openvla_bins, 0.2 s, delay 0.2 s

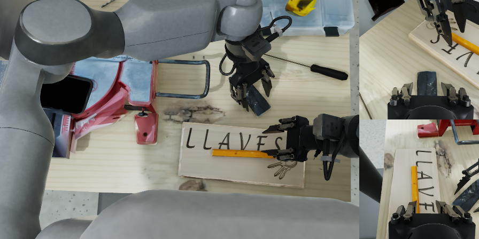R 192 50 973, -50 11 86, 10 -98 18, 42. L 185 -44 1042, 30 57 76, -81 58 -11, 61. Camera 1029, 0 -19 -98

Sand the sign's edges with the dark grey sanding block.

123 131 130 128 128 128 128 125 124 128 128 128 128 177
